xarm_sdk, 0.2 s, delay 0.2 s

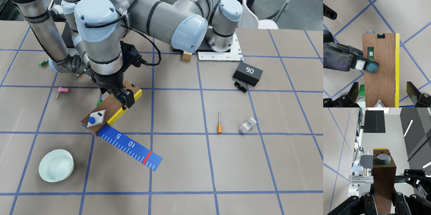R 507 -120 224, 84 54 1, -3 2 100, 31. L 545 -123 257, -3 -5 -100, 61 79 -5, 88. Camera 891 -2 803, -51 5 -86, 1 100 5
right.set_servo_cartesian([507.3, -120.0, 224.2, 89.2, 1.6, 122.4])
right.set_gripper_position(303)
left.set_servo_cartesian([545.2, -122.7, 257.3, -176.8, 0.5, 142.5])
left.set_gripper_position(849)

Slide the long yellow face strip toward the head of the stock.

right.set_servo_cartesian([507.2, -119.8, 224.1, 89.2, 1.6, 122.3])
right.set_gripper_position(2)
left.set_servo_cartesian([545.6, -124.9, 253.2, -179.4, 1.4, 143.1])
left.set_gripper_position(848)
